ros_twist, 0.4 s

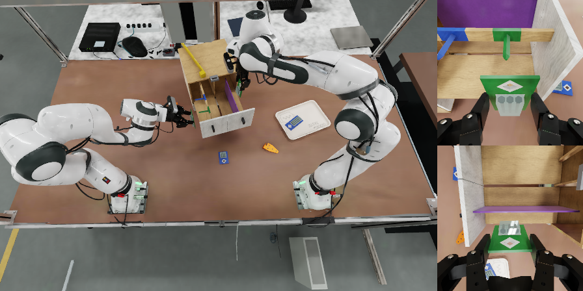R 431 -107 371, -2 7 -100, 96 27 0, 57. L 326 157 232, 21 -75 -62, -96 -28 1, 55. Camera -274 -8 1192, 41 1 -91, -1 -100 -2

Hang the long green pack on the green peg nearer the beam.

right_twist: {linear: {x: 0.000, y: 0.000, z: 0.000}, angular: {x: 0.00, y: 0.00, z: 0.00}}
right_gripper: {position: 0.017}
left_twist: {linear: {x: 0.001, y: -0.001, z: 0.000}, angular: {x: 0.00, y: 0.00, z: 0.00}}
left_gripper: {position: 0.043}
